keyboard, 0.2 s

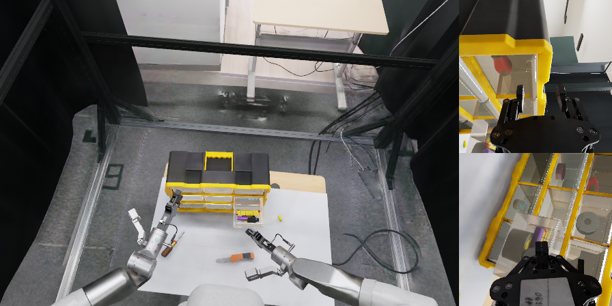R 100 1149 293, -65 42 63, -35 -90 24, 0. L -165 1046 396, 37 -1 93, 0 -100 -1, 44. Camera 1346, 2 87 49, 100 -2 0

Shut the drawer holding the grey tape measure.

R> d1 f3 w8 k1 e3 j2
